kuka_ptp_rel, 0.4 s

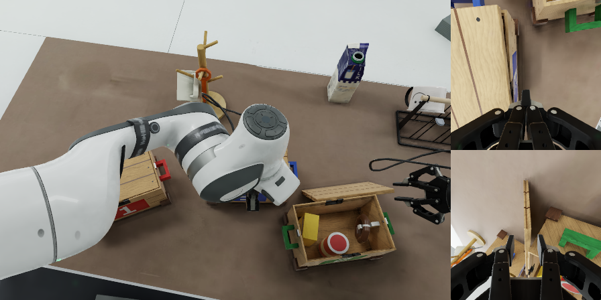R joints -47 -13 32 -142 57 119 15, 481 -375 138, 24 61 -76, -84 -26 -47, 34. L joints -28 8 -23 -113 4 121 32, 405 -9 136, 0 0 -100, -99 -16 0, 0. Camera 147 0 880, 44 9 -89, 19 -98 -1

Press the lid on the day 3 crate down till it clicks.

R: PTP_REL {A1 0.12, A2 0.17, A3 -0.13, A4 0.08, A5 -0.06, A6 0.09, A7 -0.02}
R: GRIP(34.1)
L: PTP_REL {A1 -0.01, A2 0.07, A3 0.03, A4 0.02, A5 0.03, A6 0.01, A7 0.03}
L: GRIP(0.3)
